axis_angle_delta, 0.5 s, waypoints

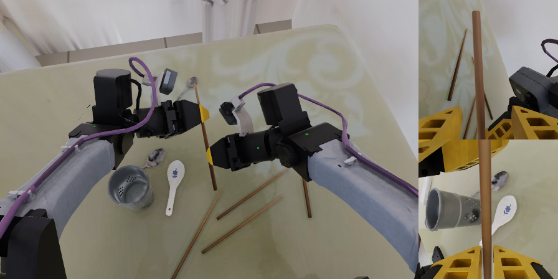R 311 -7 127, 14 80 -58, 36 -59 -72, 5. L 387 12 159, 20 -92 -32, -30 -37 88, 37. Camera 97 19 698, 40 -4 -92, -9 -100 0

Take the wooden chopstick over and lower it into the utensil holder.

right position: 0.1 0.0 -0.1; rotation: -0.68 0.51 -0.52 0.4; gripper: 0.0
left position: 0.7 -0.3 -0.4; rotation: 0.47 -0.43 0.77 2.2; gripper: 3.1
